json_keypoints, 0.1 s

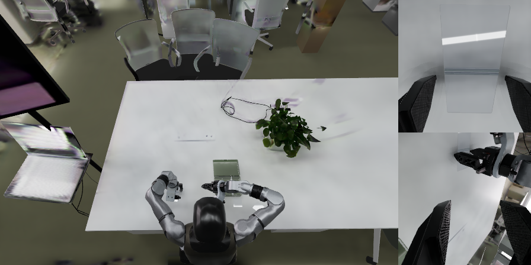R 236 8 168, 18 77 -62, 0 63 78, 44. L 270 195 12, -1 0 -100, 13 99 0, 66. Camera -89 29 1192, 55 1 -83, 0 -100 -2
{"right": {"points": [215.0, -84.4, 241.6, 236.4, -12.6, 142.5, 236.6, 27.8, 192.7]}, "left": {"points": [270.7, 194.8, 132.2, 275.4, 237.4, 12.1, 263.9, 151.8, 12.3]}}

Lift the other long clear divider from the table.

{"right": {"points": [215.1, -84.3, 241.7, 236.5, -12.7, 142.3, 236.6, 27.9, 192.8]}, "left": {"points": [269.8, 195.8, 130.2, 274.3, 237.9, 10.1, 262.9, 153.8, 10.2]}}
